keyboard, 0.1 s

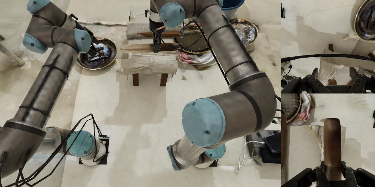R 74 614 629, 1 100 0, 3 0 -100, 44. L -206 597 598, 52 84 14, -26 0 97, 82. Camera 986, -1 87 50, 100 1 0

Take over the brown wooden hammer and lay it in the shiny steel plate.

R> a20 f3 s1 q1 x40 L> x1
